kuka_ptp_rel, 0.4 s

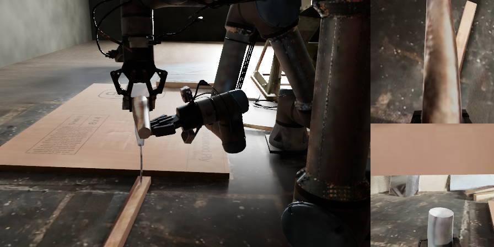R joints 117 -56 133 -243 -95 -172, 495 62 199, 91 35 -24, 33 -94 -9, 28. L joints 53 -87 94 -89 -83 38, 475 146 301, -4 17 -99, 97 26 1, 44. Camera 276 890 536, 11 -93 -34, -99 -12 1

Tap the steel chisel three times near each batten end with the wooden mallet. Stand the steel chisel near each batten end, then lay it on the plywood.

R: PTP_REL {A1 0.05, A2 0.29, A3 0.04, A4 -0.33, A5 -0.05, A6 0.01}
R: GRIP(0.4)
L: GRIP(3.6)
